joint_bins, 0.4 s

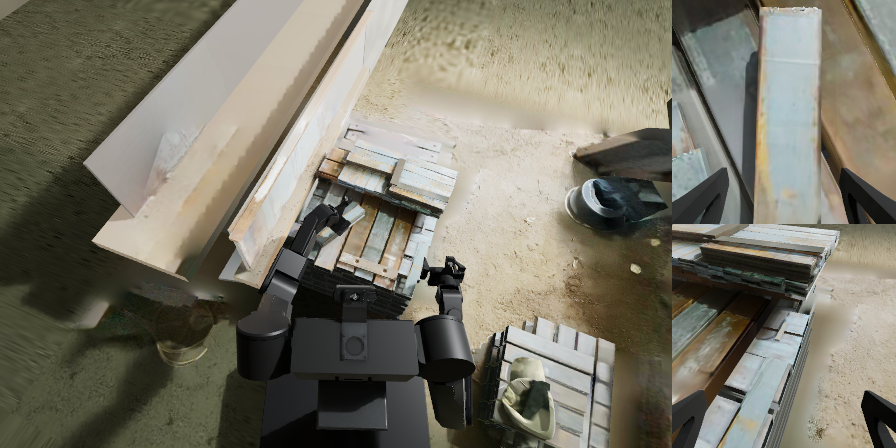R joints 16 15 -13 -113 -20 5 31, 378 -324 109, 94 -1 -35, -1 -100 -1, 99. L joints 39 -4 -27 60 22 -25 -66, 566 33 44, 33 -34 -88, -71 -70 0, 73. Camera -163 41 1288, 50 1 -86, 2 -100 1

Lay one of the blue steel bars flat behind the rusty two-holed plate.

128 128 128 128 128 128 128 253 128 128 128 127 129 125 130 82
